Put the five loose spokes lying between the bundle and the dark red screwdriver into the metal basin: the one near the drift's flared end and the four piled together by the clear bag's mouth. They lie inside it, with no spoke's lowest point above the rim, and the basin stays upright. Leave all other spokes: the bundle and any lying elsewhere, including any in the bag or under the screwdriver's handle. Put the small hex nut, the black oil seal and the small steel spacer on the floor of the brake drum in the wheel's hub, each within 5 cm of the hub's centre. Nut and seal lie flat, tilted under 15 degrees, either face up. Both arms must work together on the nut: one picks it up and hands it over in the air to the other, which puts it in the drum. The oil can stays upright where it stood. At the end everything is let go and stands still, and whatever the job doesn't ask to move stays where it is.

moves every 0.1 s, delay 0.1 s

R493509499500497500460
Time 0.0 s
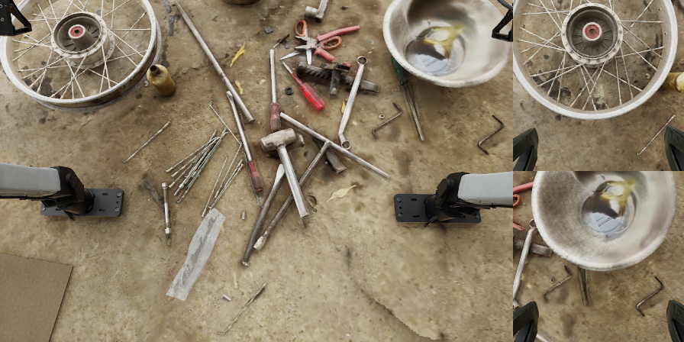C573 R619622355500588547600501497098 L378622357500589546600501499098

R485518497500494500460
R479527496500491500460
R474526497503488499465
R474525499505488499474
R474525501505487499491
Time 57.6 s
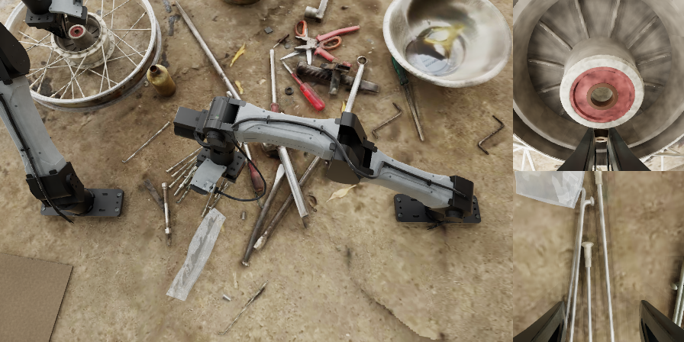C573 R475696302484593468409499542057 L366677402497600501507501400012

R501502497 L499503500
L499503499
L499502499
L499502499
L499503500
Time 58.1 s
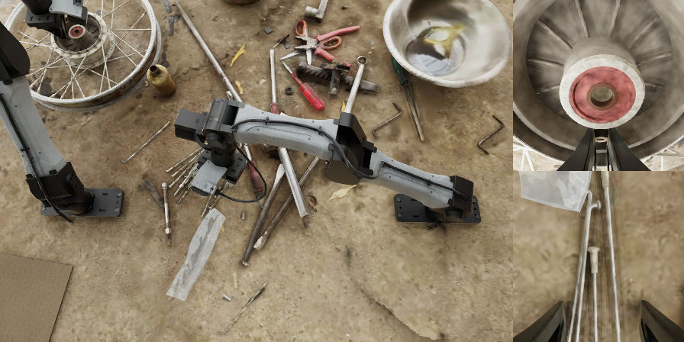C573 R476697301485593466409501542057 L365677402496600501508501400012

L500502500
L500502500
hold
hold
hold
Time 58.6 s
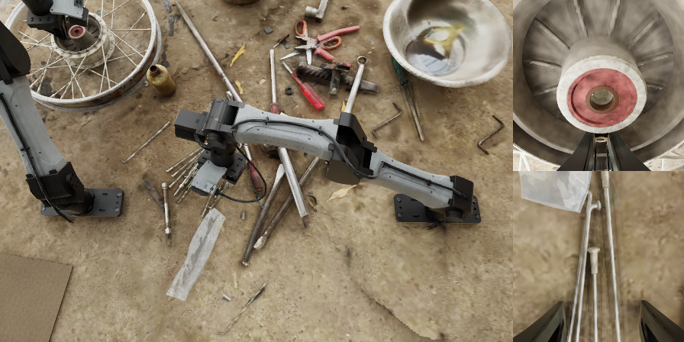C573 R476697301485593466409501542057 L365678402496600500508500400012

hold
R501500501501500500460 L500499500500500500505
R500500501501500500460 L500499500500500500505
R501500502502500499461
R500500503502500500482
R500501503502500500491
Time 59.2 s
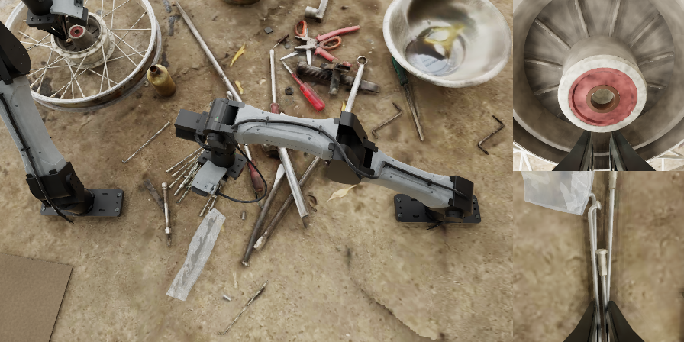C573 R476697301485592465409501542009 L365677402496600500508500400016

R500501503502500500492
R500501503502500500492
R500502503
R500502503
R500502503
R500496503502500503493 L500493500
R499490503503500507493 L500487500
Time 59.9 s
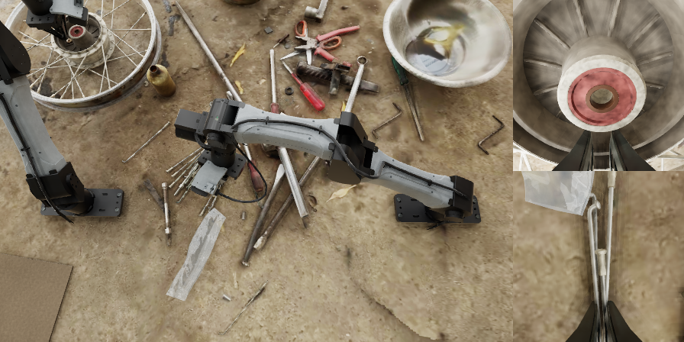C573 R476697301485592465409501542008 L365677402496600500508500400016

R499483503503500508493 L500482500501500500500
R496475504503500509493 L500480498
R492463505503500511493 L501481495501500500500
R491451505503501512493 L501481495502500500500
R490439505503500514493 L501479495504500500500
